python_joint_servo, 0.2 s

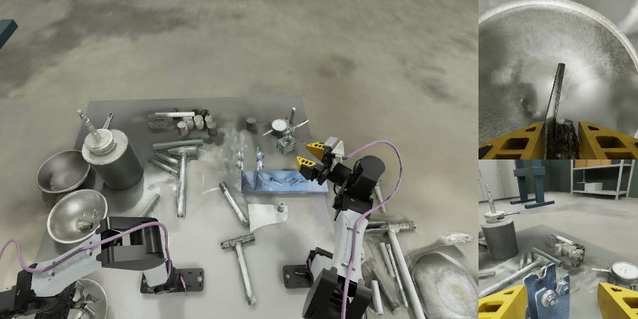R joints -27 51 36 15 -75 0, 272 -187 324, 66 75 -1, 75 -66 -1, 50. L joints 106 81 57 -52 3 17, -73 505 114, -2 25 -97, 100 -1 -2, 23. Camera -178 14 958, 57 -1 -82, -3 -100 -1
right.servo_j([-0.470, 0.895, 0.622, 0.262, -1.315, -0.003])
right.gripper.move(0.050)
left.servo_j([1.857, 1.410, 0.995, -0.908, 0.052, 0.293])
left.gripper.move(0.023)

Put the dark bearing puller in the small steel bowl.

left.servo_j([1.905, 1.455, 1.011, -0.859, 0.076, 0.290])
left.gripper.move(0.010)
